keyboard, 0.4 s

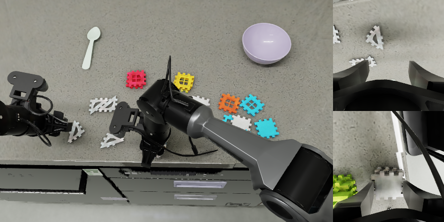R -46 670 254, -12 99 -4, -25 -7 -97, 47. L -298 625 291, 14 89 43, -98 5 22, 62. Camera 715, -3 89 45, 100 3 0

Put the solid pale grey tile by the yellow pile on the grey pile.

R> r1 z19
